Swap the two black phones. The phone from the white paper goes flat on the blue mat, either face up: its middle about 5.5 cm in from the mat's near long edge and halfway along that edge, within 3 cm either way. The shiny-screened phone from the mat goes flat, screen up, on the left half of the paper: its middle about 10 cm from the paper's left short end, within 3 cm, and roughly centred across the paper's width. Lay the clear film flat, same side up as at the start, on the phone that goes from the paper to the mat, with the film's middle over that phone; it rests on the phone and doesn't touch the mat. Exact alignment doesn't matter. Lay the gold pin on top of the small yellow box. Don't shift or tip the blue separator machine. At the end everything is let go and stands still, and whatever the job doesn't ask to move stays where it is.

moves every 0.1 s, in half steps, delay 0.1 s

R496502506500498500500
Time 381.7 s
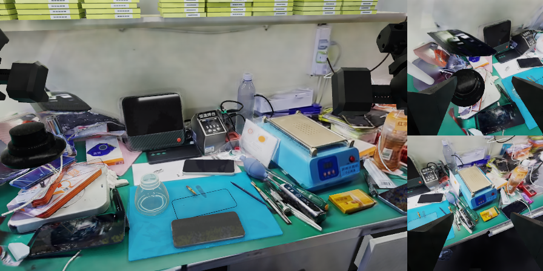C528 R572542354511564576599498488087 L419543376511565575599499486085

R481508524497490499500
R461516549493480498500
R438526575490472497500
R418540589490464497500
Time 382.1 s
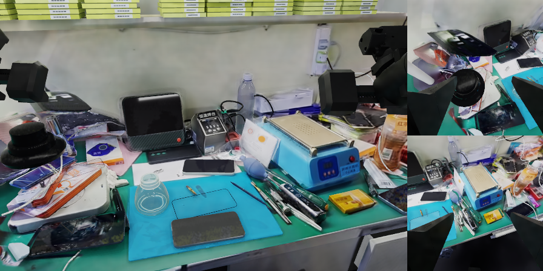C528 R567545361505567574600497496087 L419543376511565575599499486085

R398554598488458496500
R378570602488454496500
R359586596488452496500
R348600585488450496500
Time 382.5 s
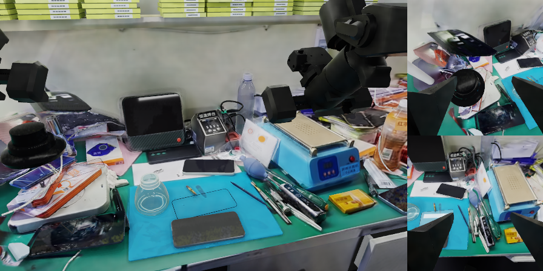C528 R546558380486573567597496526087 L419543376511565575599499486085

R342612568487450494500
R344618551488452496500
R349618531490454497500
R367610516490460497500
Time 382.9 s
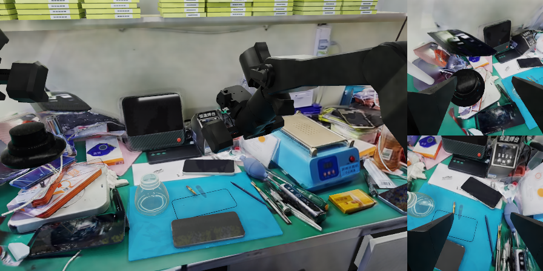C528 R511584393466580549580498560087 L419543376511565575599499486085

R388596504492466497500
R416570498496476500500
R449544496498486501500
R480514499500494500500
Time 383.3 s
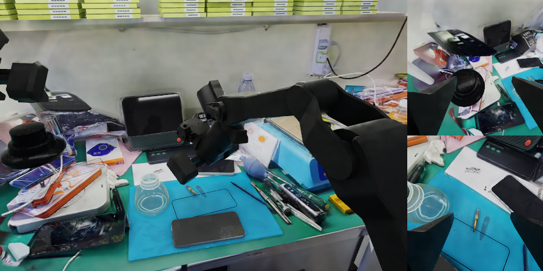C528 R495600393459582539568499573087 L419543376511565575599499486085

hold
R499496503
hold
hold
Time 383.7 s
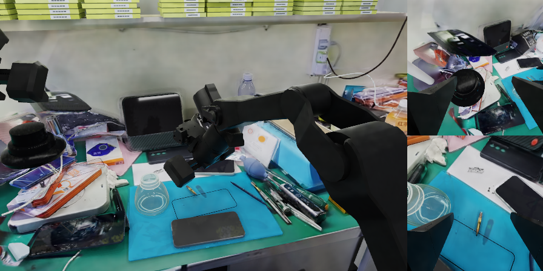C528 R494601393459582539568500574087 L419543376511565575599499486085

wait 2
R499512496500500500465
R501524497500502500465
R502532495500504500480
R501518497
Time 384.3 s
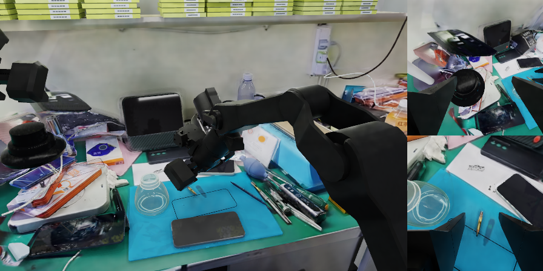C528 R494603393459582539568499573048 L419543376511565575599499486085

R501520497500502500480
R501524497500502500471
R501524497500502500488
R501518497498502501509
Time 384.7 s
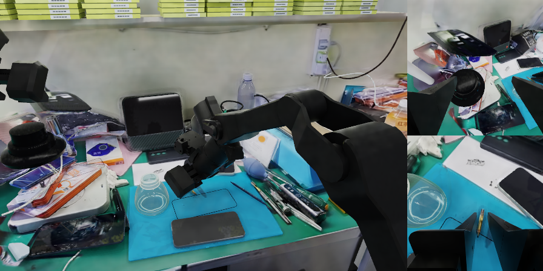C528 R494607392459582540569499572022 L419543376511565575599499486085

R500516500
R500518500
R499520498
R499514498
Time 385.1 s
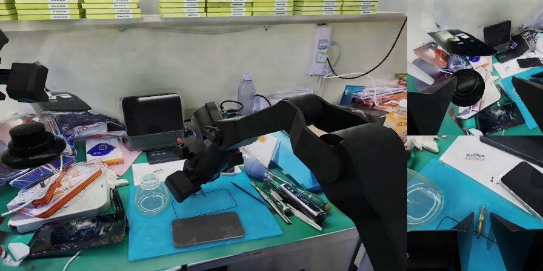C528 R494611392459582540570500572024 L419543376511565575599499486085

R499506498
R499500498500500500477
R502502499500500500477
R500500500500500500490
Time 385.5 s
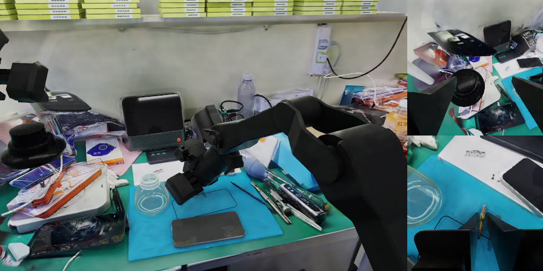C528 R494612392459582540570500572004 L419543376511565575599499486085

hold
hold
hold
R500490500
R502480499
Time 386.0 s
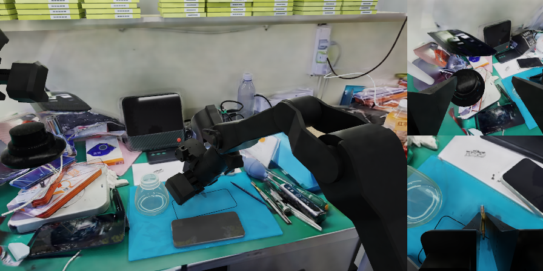C528 R495612392459582540570500572004 L419543376511565575599499486085

R508478493
R514480486
R514488486
R512492487
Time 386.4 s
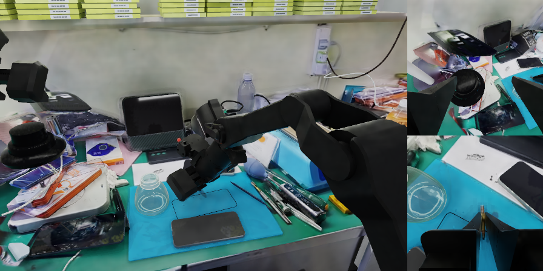C528 R496608390459582540570500572004 L419543376511565575599499486085

R514494486
R516496485
R514494486
R514494486
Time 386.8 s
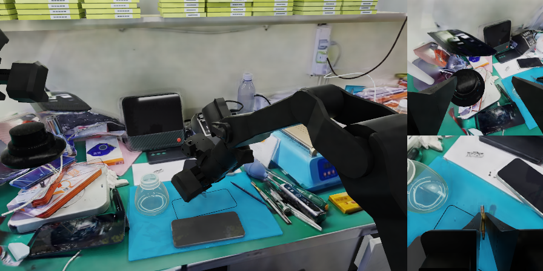C528 R499606387459582540570500572004 L419543376511565575599499486085

R510496488
R509494490
R509498490
R506498493
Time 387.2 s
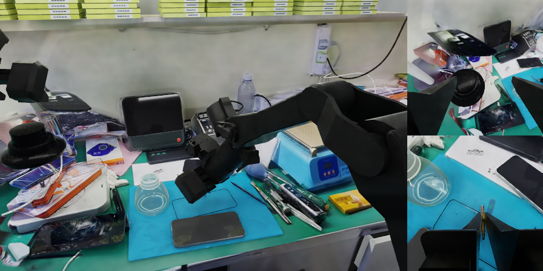C528 R501605386459582540570500572004 L419543376511565575599499486085

R506498493
R506498493
R506498493
R507498495
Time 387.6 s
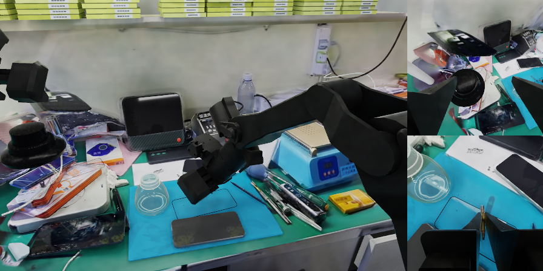C528 R502604384459582540570500572004 L419543376511565575599499486085

R506498493
R506498493
R506498493
R506496493
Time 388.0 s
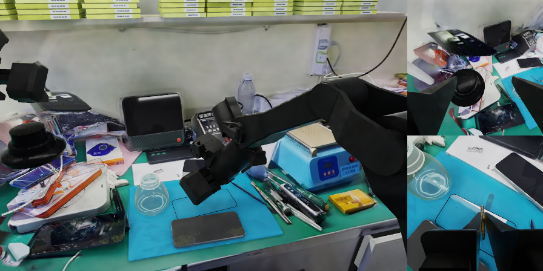C528 R504604383459582540570500572004 L419543376511565575599499486085

R506496493
R506496493
R506498493
R505500496
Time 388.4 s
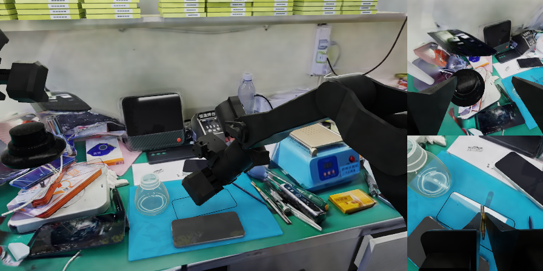C528 R505603382459582540570500572004 L419543376511565575599499486085

hold
hold
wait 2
R525498503499508498497
R593496510499530498497
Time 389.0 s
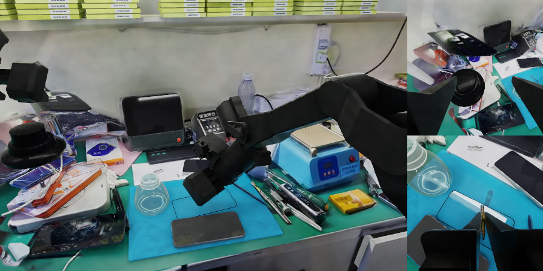C528 R506603382459582540570500571004 L419543376511565575599499486085

R673496510497554499497
R727498495497570499497
R729498473500572500497
R693500457500564500497
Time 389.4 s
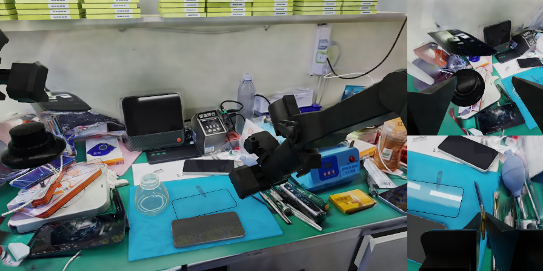C528 R546602381481583553594499535004 L419543376511565575599499486085

R623502464500542500497
R549502482500518500497
R507500495
hold
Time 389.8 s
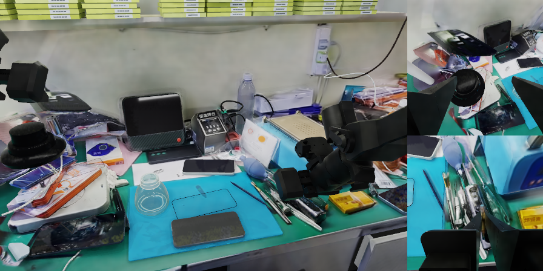C528 R561602376491583556599499517004 L419543376511565575599499486085

hold
hold
R540500500500514500497
R624500494500544500497
R690500482500566500497
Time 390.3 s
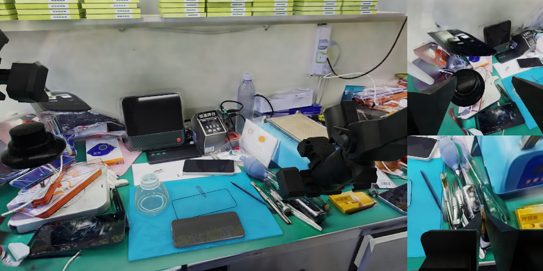C528 R570602376497583556600500505004 L419543376511565575599499486085

R666498476502558499497
R577498484500528500497
R511500496
R496500501
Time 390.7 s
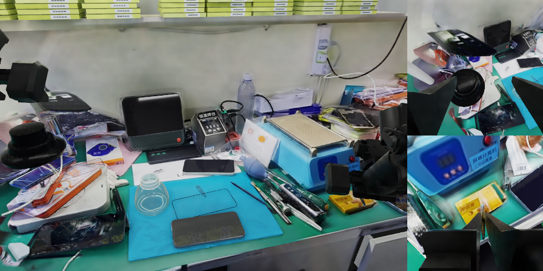C528 R591602373513583555598499479004 L419543376511565575599499486085

hold
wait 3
R504502511
R506508521
R508512527
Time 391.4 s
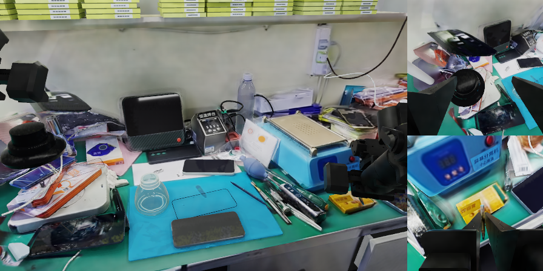C528 R591602374513583555598499479004 L419543376511565575599499486085

R505508519
R505506519
R506510521
R505512526
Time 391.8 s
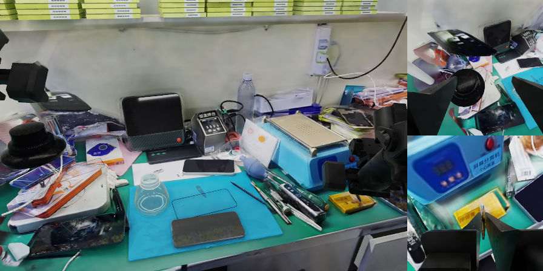C528 R593604379513583555598499479004 L419543376511565575599499486085

R505508519
R504512509
R502514506
R499518503
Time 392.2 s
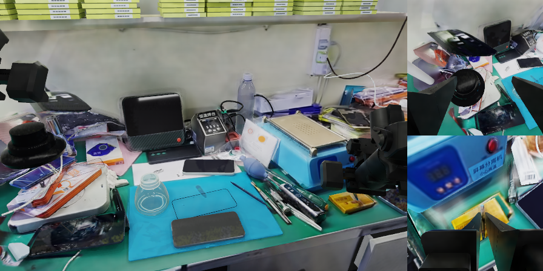C528 R594607382512583555598499479004 L419543376511565575599499486085

R500518500
R499512498
R499506498
R500500500502500499519
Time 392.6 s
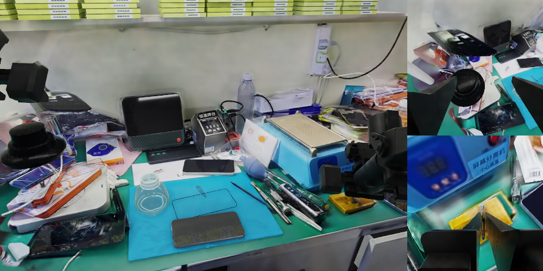C528 R594609382512583555598499479004 L419543376511565575599499486085

R500502500500500500519
R499502498500500500516
hold
hold
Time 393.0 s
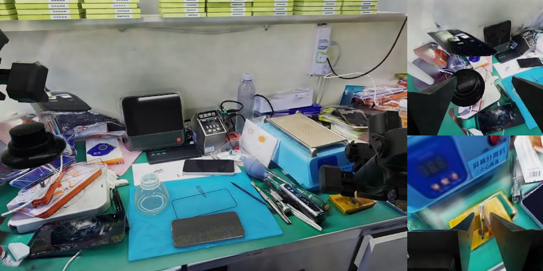C528 R594609382513582555598499479021 L419543376511565575599499486085

hold
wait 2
R500490500
R500476500
R500476500
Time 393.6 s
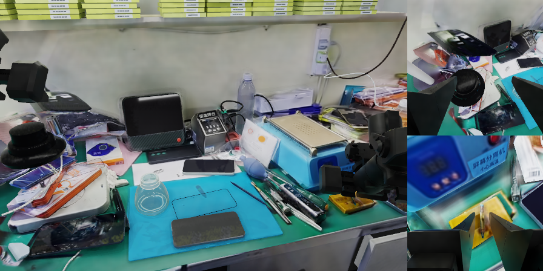C528 R593608382513582555598499479021 L419543376511565575599499486085

R501476502500500500540
R501474502500500500540
R500468500500500500540
R500474500500500500530
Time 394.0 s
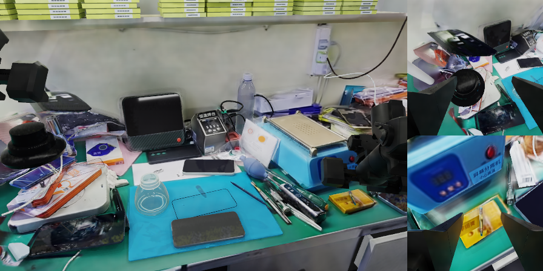C528 R594602382512583555598499479070 L419543376511565575599499486085

R500486500500500500516
hold
hold
hold
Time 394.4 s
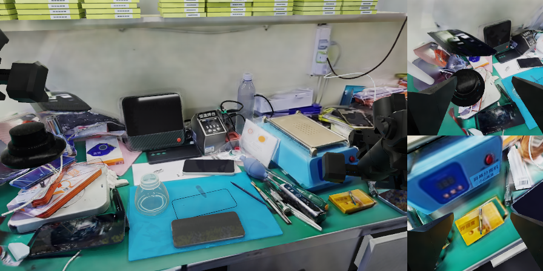C528 R593600382512583555598499479086 L419543376511565575599499486085

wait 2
R498488501502500499500
R490458495506498498500
R474420488510498498500
R461386476514496497500
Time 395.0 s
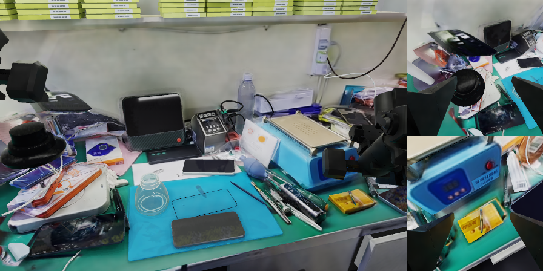C528 R591592381512580558598499481086 L419543376511565575599499486085

R453368460514494497500
R447356445516494496500
R445354433518494496500
R447366422518494496500
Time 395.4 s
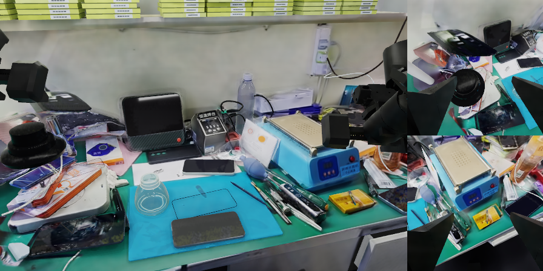C528 R581564372512573567599498485086 L419543376511565575599499486085

R452384418518494496500
R461408421515496499500
R471432434513496499500
R483460460506498500500
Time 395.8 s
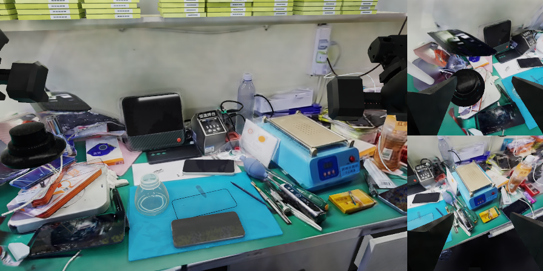C528 R573544356511565575599498488086 L419543376511565575599499486085

R494486483
hold
hold
hold
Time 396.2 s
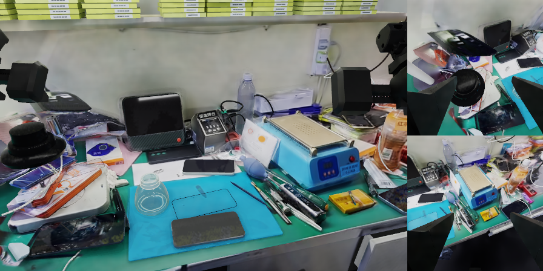C528 R572542354510565576599498488086 L419543376511565575599499486085

hold
L507498506500502500500
L522496524499508498500
L548492548499516496500
L571492569499524496500
L593496582500530496500
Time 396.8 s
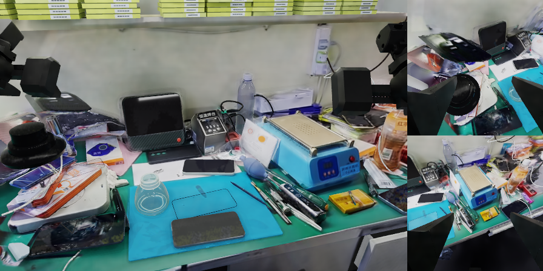C528 R572542354510564576599498488086 L425543382517566573598497480085

L611506589498534494500
L624516590498536494500
L631526585498536494500
L631536575498534494500
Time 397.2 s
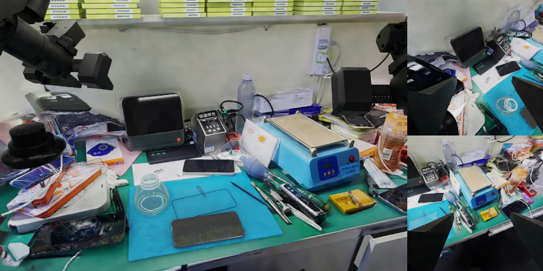C528 R572542354510564576599498488086 L451546402538566565589492455085

L623540560498530494500
L607540545498526494500
L583532528500520496500
L551520517501514497500
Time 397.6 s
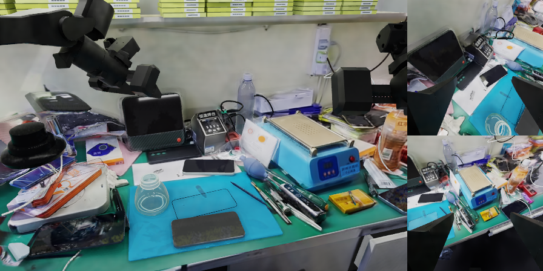C528 R572542354510564576599498488086 L473556411552566555579488440085

L520506507
hold
hold
hold
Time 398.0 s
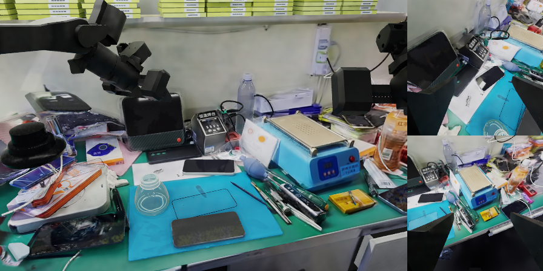C528 R572542354510564576599498488086 L475556413554565554577488438085

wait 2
L512516508
L542558527499508498500
L580614542499516496500
L604658544499520496500
L606672532499522496500
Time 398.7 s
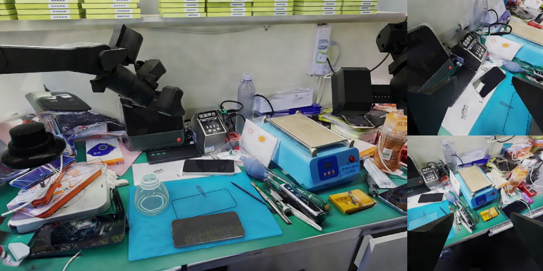C528 R572542354510564576599498488086 L486572418558564550573486433085

L587652516499520496500
L555602505499512498500
L520542503
L505502502
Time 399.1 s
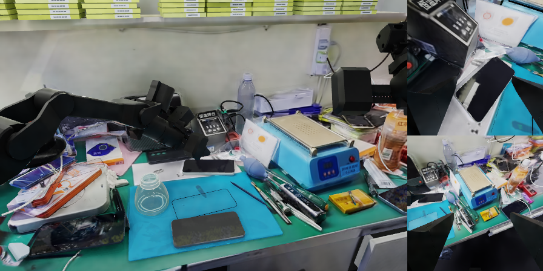C528 R572542354510564576599498488086 L500599420564564542565484426085

L501494502
hold
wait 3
L506510504
L513520506
